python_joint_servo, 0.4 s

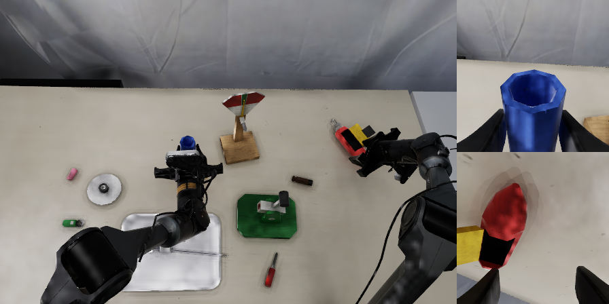R joints -27 124 -87 38 50 81, 458 -419 87, 44 29 -85, -72 68 -14, 58. L joints -49 118 -61 -72 -53 35, 432 56 139, 95 7 -30, 7 -100 0, 39. Camera -4 -3 926, 48 -5 -88, -2 -100 4
right.servo_j([-0.477, 2.172, -1.514, 0.670, 0.873, 1.409])
right.gripper.move(0.058)
left.servo_j([-0.853, 2.053, -1.060, -1.248, -0.925, 0.618])
left.gripper.move(0.039)

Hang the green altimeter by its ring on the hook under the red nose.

right.servo_j([-0.522, 2.201, -1.544, 0.672, 0.854, 1.604])
left.gripper.move(0.000)
